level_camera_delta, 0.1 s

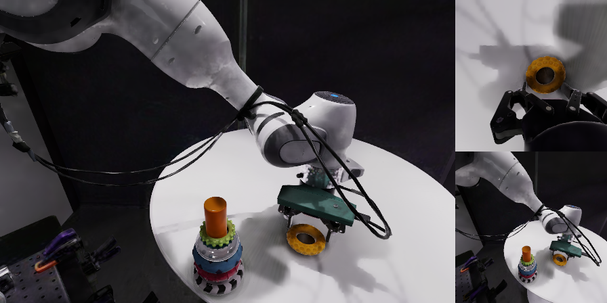R 190 476 435, 0 100 0, -88 0 48, 88. Camera 481, -1 49 87, 100 2 0

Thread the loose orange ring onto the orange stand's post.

R498497500500500500500
